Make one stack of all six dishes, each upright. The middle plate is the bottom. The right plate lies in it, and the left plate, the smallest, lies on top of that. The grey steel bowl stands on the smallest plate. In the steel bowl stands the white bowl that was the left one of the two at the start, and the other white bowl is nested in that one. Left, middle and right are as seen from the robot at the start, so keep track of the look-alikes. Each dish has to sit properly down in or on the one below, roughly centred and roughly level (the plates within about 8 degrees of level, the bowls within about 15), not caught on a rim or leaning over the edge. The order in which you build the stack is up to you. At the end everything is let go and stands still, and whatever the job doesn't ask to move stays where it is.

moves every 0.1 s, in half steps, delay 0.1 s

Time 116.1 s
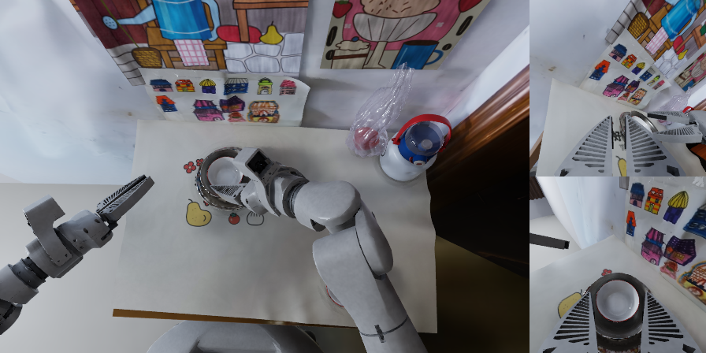C571 R476670308447573543562499579094e541617189 L436666307563528572568436465020e391626161 E500544

R578504416500514500510
R590514404500518500500
R593524396500522500500
R589530392498522502500
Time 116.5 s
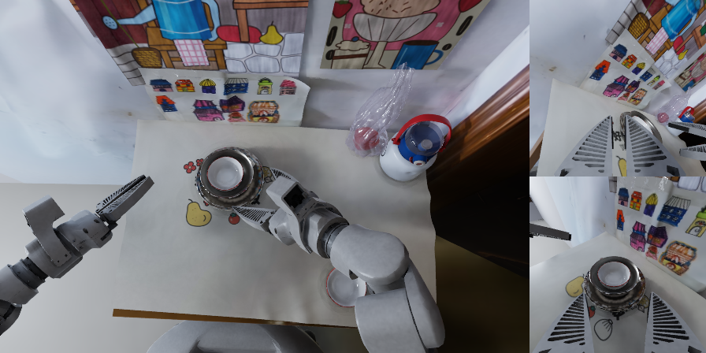C571 R494669293453572551572497569104e549623170 L436666307563528572568436465020e391626161 E500544

R587532388498524502500
R587530390500526502500
R581530388500524504500
R579528390500524504500
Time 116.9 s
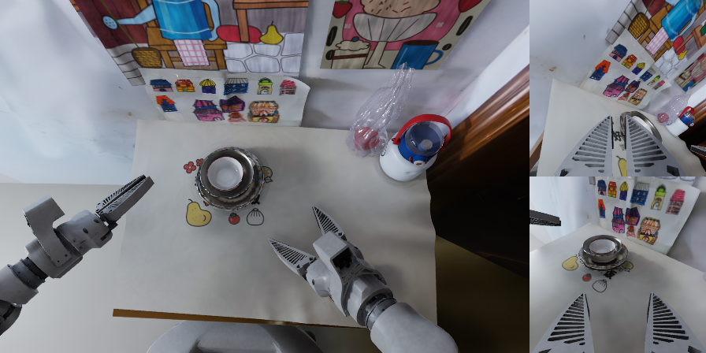C571 R514672275462570561584497555104e551626142 L436666307563528572568436465020e391626161 E500544

R581528392500522504500
R579526394500520504500
R572522405498516502500
R562518415498514502500
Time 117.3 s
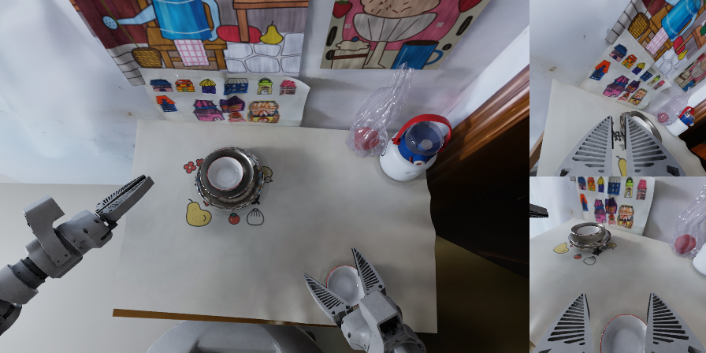C571 R531676256471569566591498542104e548622118 L436666307563528572568436465020e391626161 E500544

R545512438500510502500
R530510453
R513504475
R504502492
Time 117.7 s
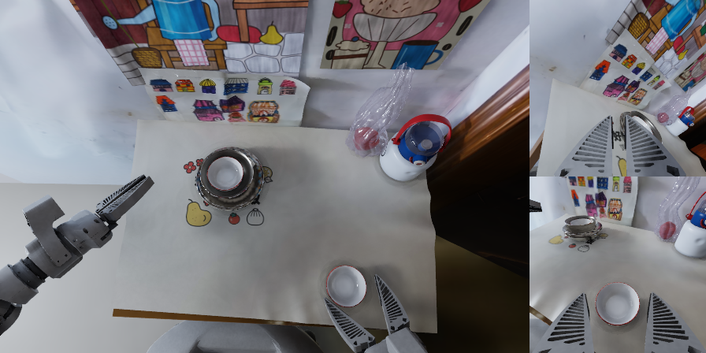C571 R539677247474569568593498538104e546618107 L436666307563528572568436465020e391626161 E500544

hold
hold
hold
hold
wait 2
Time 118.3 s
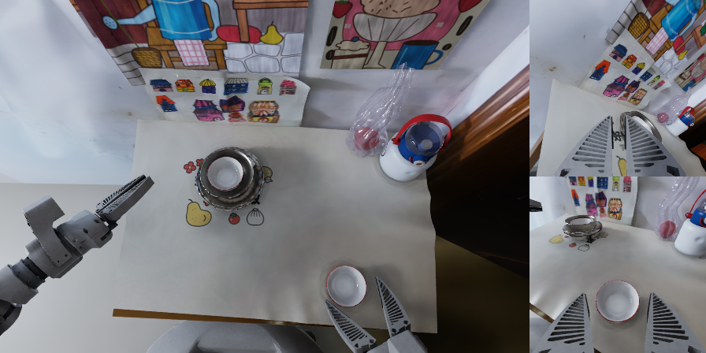C571 R539677247473569568593499538104e546618107 L436666307563528572568436465020e391626161 E500544

hold
R496516506
R495532512
R495530514
R499522514
R498510510500502498460
